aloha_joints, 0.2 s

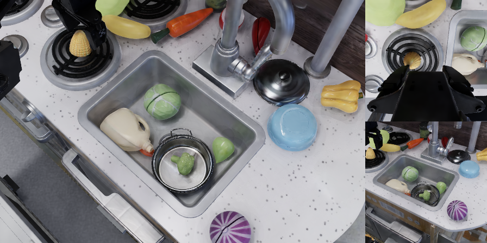R joints 40 33 -14 -2 71 39, 321 263 84, 1 -4 -100, 3 -100 4, 49. Camera 138 -114 550, 33 31 -89, 68 -73 0
[0.693, 0.575, -0.243, -0.027, 1.245, 0.681, 0.99]

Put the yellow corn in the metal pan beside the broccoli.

[0.708, 0.592, -0.268, -0.012, 1.242, 0.691, 1.00]
